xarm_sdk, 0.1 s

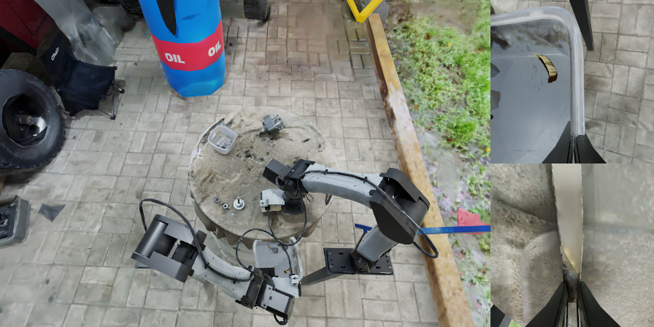R 166 -89 36, -2 -3 -100, 100 6 -2, 11. L -66 -36 -13, 24 -38 -89, -97 -11 -21, 2. Camera -136 48 891, 48 2 -88, 3 -100 -1
right.set_servo_cartesian([165.6, -89.2, 35.8, -178.7, 1.4, 93.3])
right.set_gripper_position(94)
left.set_servo_cartesian([-66.1, -36.5, -13.4, -166.8, -23.2, -88.9])
left.set_gripper_position(19)

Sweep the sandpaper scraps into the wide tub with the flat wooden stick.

right.set_servo_cartesian([149.1, -91.5, 35.4, -179.4, 2.6, 92.3])
right.set_gripper_position(0)
left.set_servo_cartesian([-66.2, -36.5, -13.5, -166.9, -23.2, -89.0])
left.set_gripper_position(0)
